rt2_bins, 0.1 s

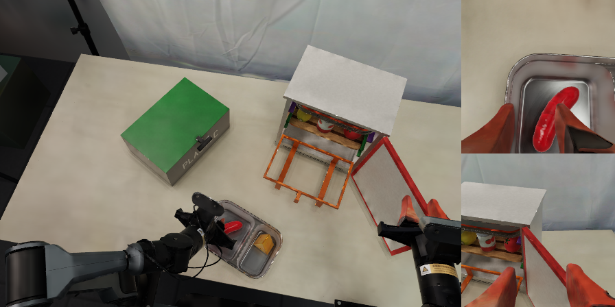R 220 -293 356, 95 -2 -30, -2 -100 3, 40. L 184 110 113, 55 -23 -80, -34 -94 3, 31. Camera -19 33 970, 42 7 -90, 17 -99 0

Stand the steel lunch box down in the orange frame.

0 128 128 128 128 128 128 151 119 120 127 130 130 126 172
